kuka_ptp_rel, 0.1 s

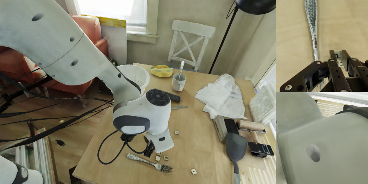R joints 9 24 -22 -131 17 152 29, 508 -133 49, -1 -1 -100, 82 57 -1, 17. Camera 319 -344 683, 37 62 -70, 85 -52 -1

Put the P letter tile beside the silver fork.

PTP_REL {A1 -0.38, A2 0.52, A3 0.42, A4 0.23, A5 0.19, A6 0.32, A7 -0.13}
GRIP(0.3)
